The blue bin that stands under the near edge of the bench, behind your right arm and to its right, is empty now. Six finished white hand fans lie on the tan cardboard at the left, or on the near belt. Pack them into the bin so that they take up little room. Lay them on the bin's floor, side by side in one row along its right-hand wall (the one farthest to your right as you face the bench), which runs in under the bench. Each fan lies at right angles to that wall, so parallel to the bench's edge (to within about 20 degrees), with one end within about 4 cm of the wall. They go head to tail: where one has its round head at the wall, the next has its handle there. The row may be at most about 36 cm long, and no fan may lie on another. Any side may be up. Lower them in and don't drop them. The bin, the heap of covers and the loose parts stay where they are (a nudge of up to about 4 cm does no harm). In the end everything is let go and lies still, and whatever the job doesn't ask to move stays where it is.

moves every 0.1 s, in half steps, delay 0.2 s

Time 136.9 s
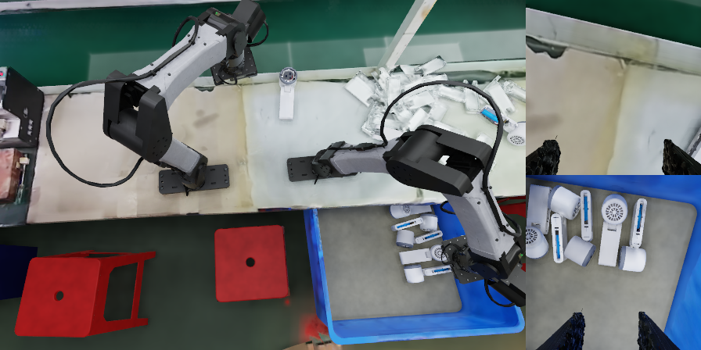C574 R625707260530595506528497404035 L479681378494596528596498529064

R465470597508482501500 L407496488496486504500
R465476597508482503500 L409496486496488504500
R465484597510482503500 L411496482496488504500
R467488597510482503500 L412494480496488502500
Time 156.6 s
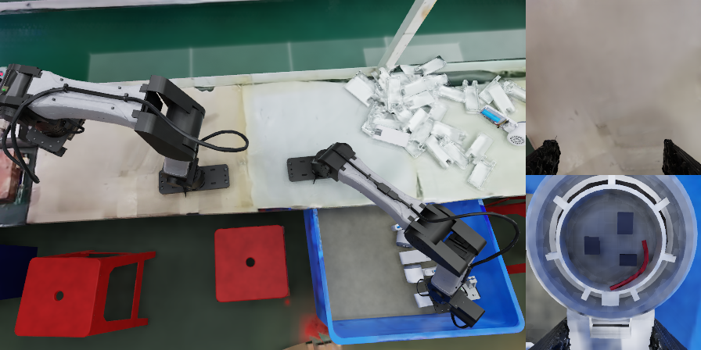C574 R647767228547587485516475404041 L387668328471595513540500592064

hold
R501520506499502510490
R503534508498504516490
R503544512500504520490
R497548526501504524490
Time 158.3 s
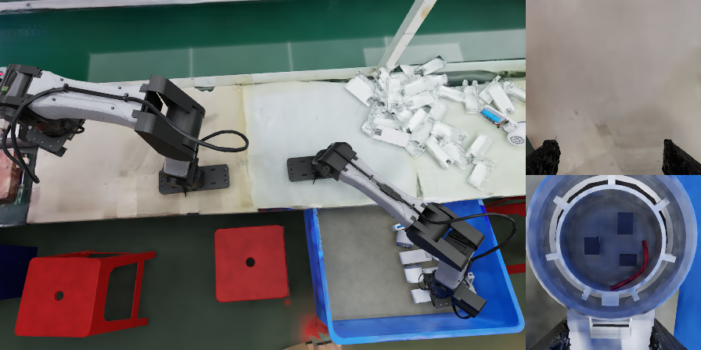C574 R648776230536591480514473405041 L387668328471595513540500592064

R489510523505498507490
R489510523505498507490
R489510523505498507490
R490510521503498506490
R490506515503500506490
R495500506
R498498500
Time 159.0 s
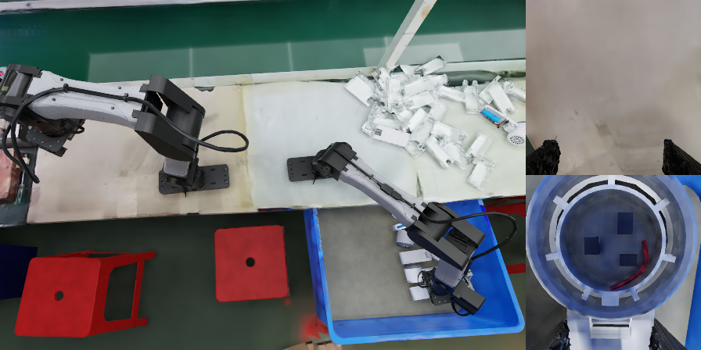C574 R647778233534592482515475404041 L387668328471595513540500592064

R498496498
R498496498
R498496498
R498496498
R498496498
R500496498
R500496496
R500496496
R500496496
R502496496
R502496496
R502496496
R502496496
R502496496
R502496496498500498516
R502496498500500498516
R502496498500500500515
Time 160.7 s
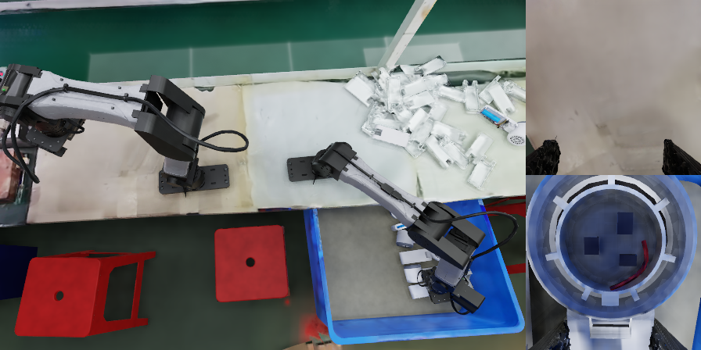C574 R647778233533593482515476404041 L387668328471595513540500592064

hold
hold
hold
R503492492
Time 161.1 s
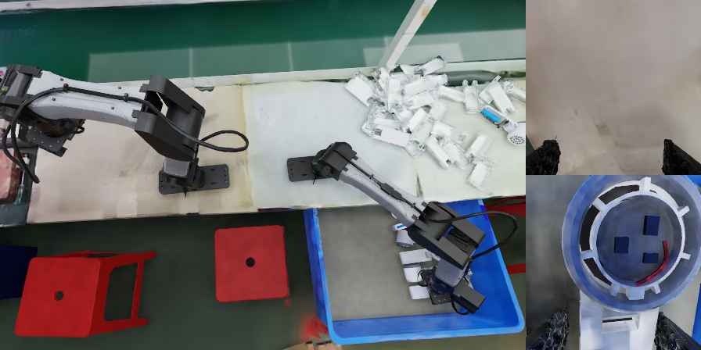C574 R647778233533593481515476404055 L387668328471595513540500592064

R504486486
R501468488
R499452490
R494420495
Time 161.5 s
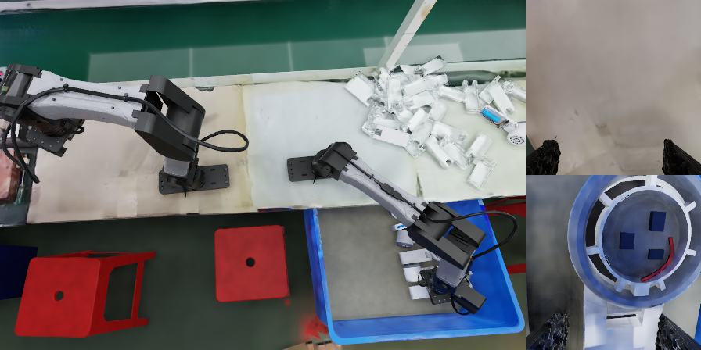C574 R647778234531594483515477404055 L387668328471595513540500592064

R488392499496498496500
R481366508499498494500
R476354515501498494500
R468352533507496495500
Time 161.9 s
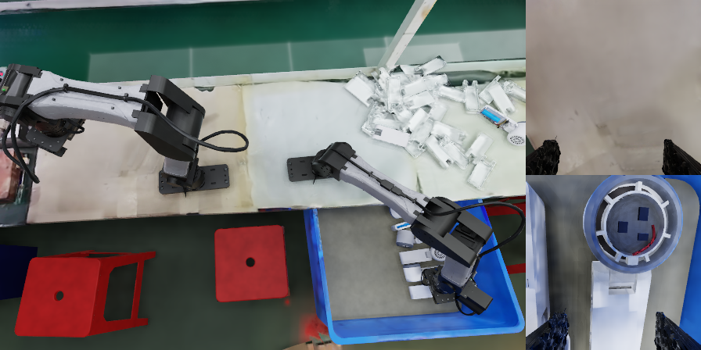C574 R644765235530594484515478404055 L387668328471595513540500592064

R467358545511496495500
R463368560517494496500
R462374568521494494500
R460376574523492495500
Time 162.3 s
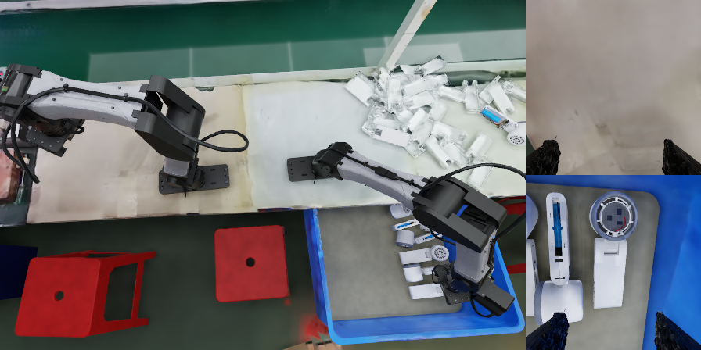C574 R639740239531594484515479403055 L387668328471595513540500592064

R459376578523492495500
R459374580525492495500
R458376584525492495500
R458378586527492497500
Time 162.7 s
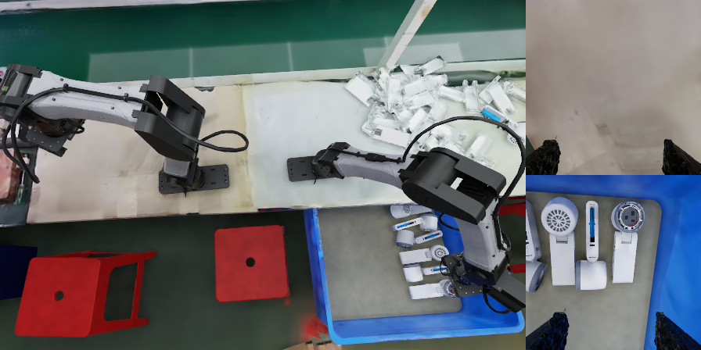C574 R634718248533594491516485402055 L387668328471595513540500592064

R454382589528492497500
R456388588528494499500
R463386582527494497500
R480418556521494494500
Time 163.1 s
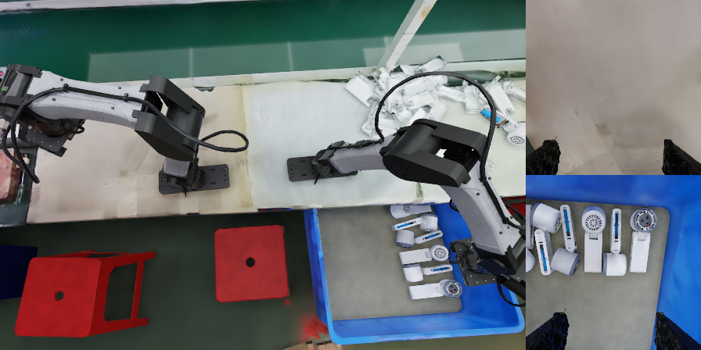C574 R628698258534594499517493402055 L387668328471595513540500592064

R494452538515496494500
R501484524513496495500
R504496515511498495500
R511494509507498493500
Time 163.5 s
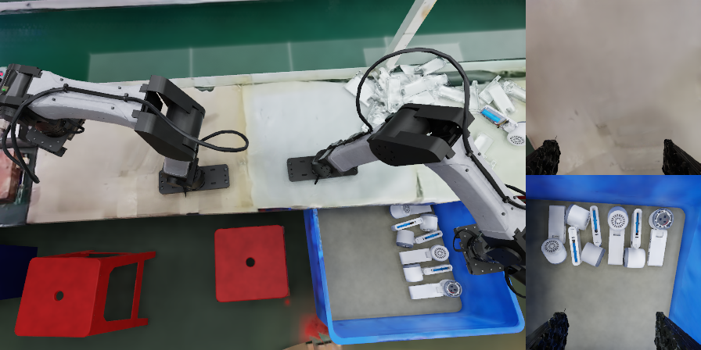C574 R624688264533594504518498402055 L387668328471595513540500592064

R513494506505498492500
R512494503503498492500
R510494501503498494500
R508496499
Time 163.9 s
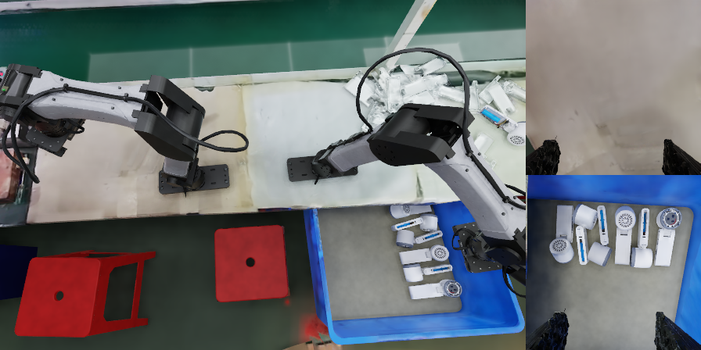C574 R624688265534594507519501402055 L387668328471595513540500592064

R506496497
R502502496
R500504496
R498504496
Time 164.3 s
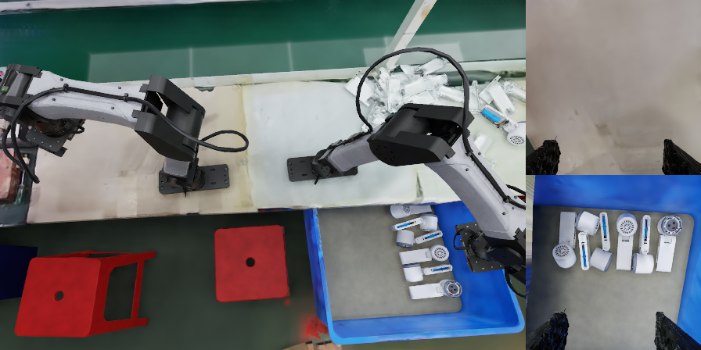C574 R625687266536593508519501402055 L387668328471595513540500592064

R498504496
R500504498
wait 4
R500504500
R500504500
hold
R500504500
R500504500
hold
hold
hold
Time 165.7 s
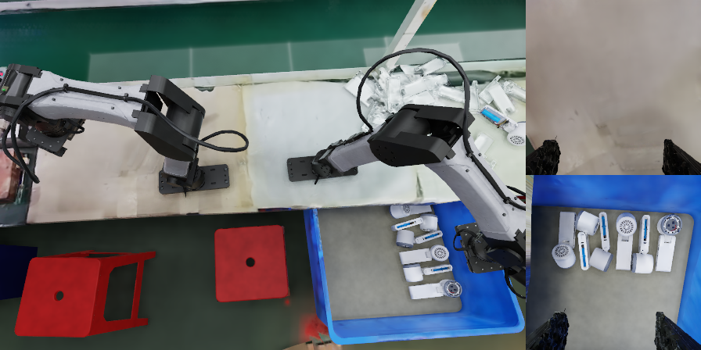C574 R625687265536593508519501402055 L387668328471595513540500592064

hold
hold
hold
hold
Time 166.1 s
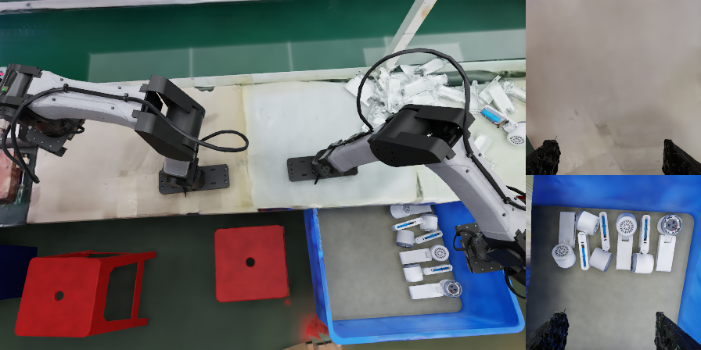C574 R625687265536593508519501402055 L387668328471595513540500592064

hold
hold
hold
hold
